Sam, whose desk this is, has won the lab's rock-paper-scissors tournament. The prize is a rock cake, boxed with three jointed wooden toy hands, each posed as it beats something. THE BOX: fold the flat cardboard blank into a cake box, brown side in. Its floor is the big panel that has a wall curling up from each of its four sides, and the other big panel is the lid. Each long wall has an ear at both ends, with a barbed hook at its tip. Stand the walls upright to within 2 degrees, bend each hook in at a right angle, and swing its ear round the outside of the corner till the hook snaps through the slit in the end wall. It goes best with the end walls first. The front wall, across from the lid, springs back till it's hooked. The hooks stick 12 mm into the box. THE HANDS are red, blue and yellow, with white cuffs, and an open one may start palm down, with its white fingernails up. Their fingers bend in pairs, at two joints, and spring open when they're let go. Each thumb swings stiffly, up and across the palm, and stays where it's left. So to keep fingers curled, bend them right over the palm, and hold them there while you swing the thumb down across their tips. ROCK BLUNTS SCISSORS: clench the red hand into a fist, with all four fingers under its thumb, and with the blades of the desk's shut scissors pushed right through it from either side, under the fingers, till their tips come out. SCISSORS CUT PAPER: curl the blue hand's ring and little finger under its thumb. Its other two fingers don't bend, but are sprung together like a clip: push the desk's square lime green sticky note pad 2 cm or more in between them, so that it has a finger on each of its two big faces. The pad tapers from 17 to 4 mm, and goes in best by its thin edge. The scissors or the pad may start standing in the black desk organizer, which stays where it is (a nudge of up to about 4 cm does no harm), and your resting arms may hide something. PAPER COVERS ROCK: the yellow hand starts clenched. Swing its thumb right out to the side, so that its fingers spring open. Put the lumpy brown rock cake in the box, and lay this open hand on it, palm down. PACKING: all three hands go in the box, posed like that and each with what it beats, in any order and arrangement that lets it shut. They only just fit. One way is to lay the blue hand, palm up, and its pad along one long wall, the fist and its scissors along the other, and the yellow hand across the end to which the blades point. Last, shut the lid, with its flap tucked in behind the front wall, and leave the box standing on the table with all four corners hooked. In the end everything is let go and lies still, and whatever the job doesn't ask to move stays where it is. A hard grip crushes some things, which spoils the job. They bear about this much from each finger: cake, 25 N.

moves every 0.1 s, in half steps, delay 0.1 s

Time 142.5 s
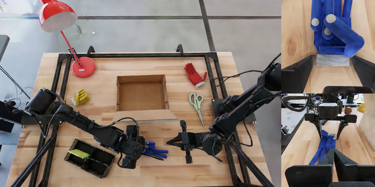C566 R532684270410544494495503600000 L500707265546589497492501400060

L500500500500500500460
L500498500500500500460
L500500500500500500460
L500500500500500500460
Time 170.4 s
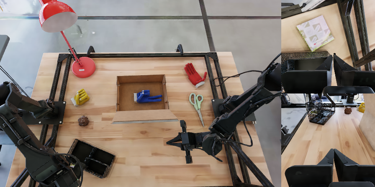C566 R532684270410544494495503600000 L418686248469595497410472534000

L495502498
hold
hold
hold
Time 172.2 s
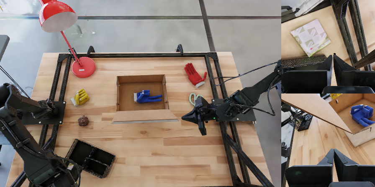C566 R551676297416554496524543587000 L416686247467594497412471537000

R541514530481512494500
R532514521486510496500
R517508510490506498500
R506502505
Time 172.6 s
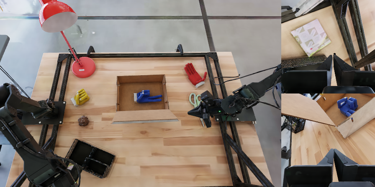C566 R558678302418557496532551580000 L416686247467594497412471537000

hold
hold
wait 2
R499498502
R499496502496504498500
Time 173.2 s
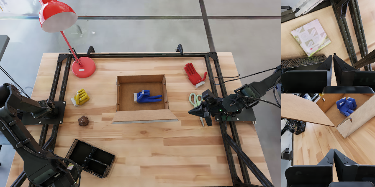C566 R559677303417556496533555577000 L416686247467594497412471537000

R497488503492510494500
R491482505487514490500
R489476506483520488500
R484472506480524486500
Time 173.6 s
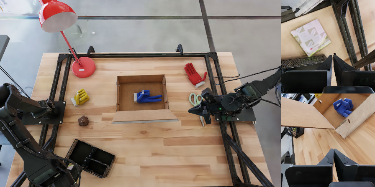C566 R558674304420560498541557571000 L416686247467594497412471537000

R480470506477530483500
R474470508473534481500
R470468508472538480500
R465468510470544480500
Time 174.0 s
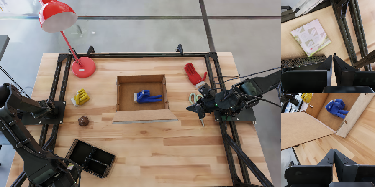C566 R554668305428569504561561550000 L416686247467594497412471537000

R459472512468548479500
R452476513468552479500
R446480517468556479500
R444488521469558477500
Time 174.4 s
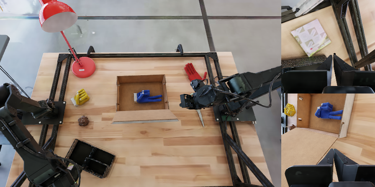C566 R546664307441580510581556518000 L416686247467594497412471537000

R441494524469560477500
R439500527471564478500
R440508530472566479500
R442516535474568479500
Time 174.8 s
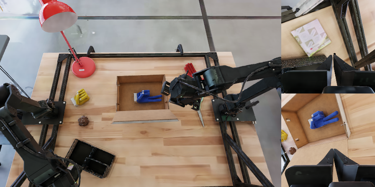C566 R533663312463592513585539465000 L416686247467594497412471537000

R445522539476566480500
R449530540479566479500
R452534542481564480500
R459538541482562481500
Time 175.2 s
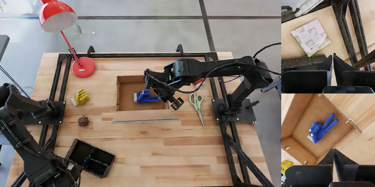C566 R522668319483598512563520425000 L416686247467595497412471537000

R466540540486558483500
R471540540488554483500
R476538538490550484500
R482536534491544485500
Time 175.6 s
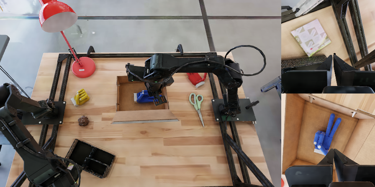C566 R515676327499600507530507405000 L416686247467595497412471537000

R488532527494536489500
R490528522495528491500
R494520517496522494500
R498512510497514497500
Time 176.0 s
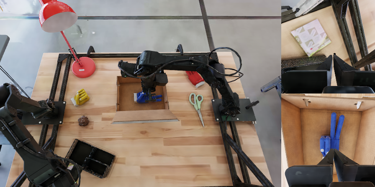C566 R512682332508600502507502400000 L416686247467595497412471537000

R499506502
hold
hold
hold
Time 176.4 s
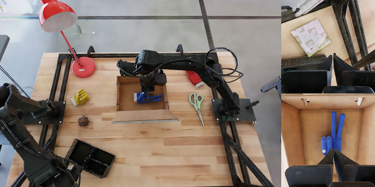C566 R512683333509600501503501400000 L416686247467595497412471537000

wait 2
R500500500500500500539 L501510494499512497540
R500500500500500500539 L501520487495524496540
R500502500500500500529 L501520489495522496540
R500502500500500500540 L501520489495522496540
R500502500500500500540 L501522487495524496539
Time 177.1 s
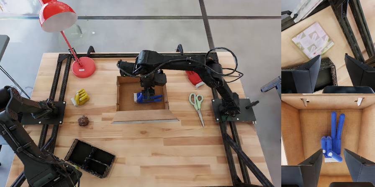C566 R512683333509600501503501400043 L416689245470595498416474549048

R500502500500500500528 L501518489495520496525
R493510501500498500509 L501520489495520496510
R487520500 L501524489496522494500
R489514499 L501518489497518497500
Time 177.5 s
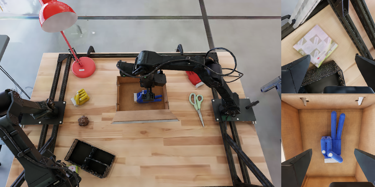C566 R512684333509600501503501400077 L417693243472596500424478561079

R492516498 L500516491497518497500
R493522501501498498500 L501520489495520496500
R497530501500500496500 L500526487496524494500
R500530500498500495500 L500524487496524494500
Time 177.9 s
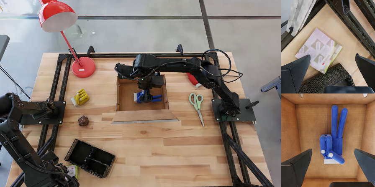C566 R510688333510600501503501400077 L417697241475597501431481570079

R500530500 L501520487496524494500
R500528500 L501518489496524494500
R500520500 L501512494497514497500
R500518500 L499508497497514497500
